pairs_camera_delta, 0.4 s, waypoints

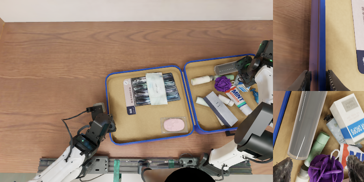R 460 -82 848, 19 -4 98, 50 87 -6, 64. L -126 118 885, 18 -35 92, 93 -23 -27, 15. Camera 914, -2 -34 -94

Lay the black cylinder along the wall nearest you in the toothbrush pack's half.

R: position x=+27 y=-25 z=+8 rotation rx=+7.1 ry=-1.1 rz=+16.8 grip=-1 | L: position x=+0 y=+0 z=+0 grip=-7
